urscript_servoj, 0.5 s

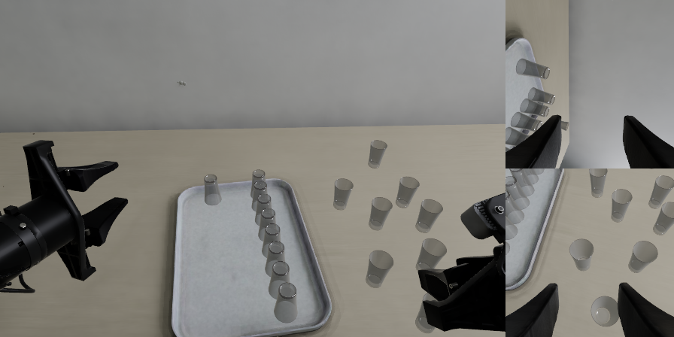R joints 14 54 -12 13 9 -13, 226 -232 134, 69 22 -69, 29 -96 -2, 45. L joints -23 86 -15 1 -54 -101, 329 164 177, 90 -38 -22, 27 7 96, 45. Camera 6 -21 462, 78 1 -63, 0 -100 -2
servoj([0.2486, 0.9473, -0.2127, 0.2260, 0.1532, -0.2271]) # right
rq_move(141) # right
servoj([-0.3988, 1.5008, -0.2644, 0.0257, -0.9354, -1.7663]) # left
rq_move(141) # left

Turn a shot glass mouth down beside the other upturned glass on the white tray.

servoj([0.1786, 0.9875, -0.1695, 0.2209, 0.1276, -0.2403]) # right
rq_move(139) # right
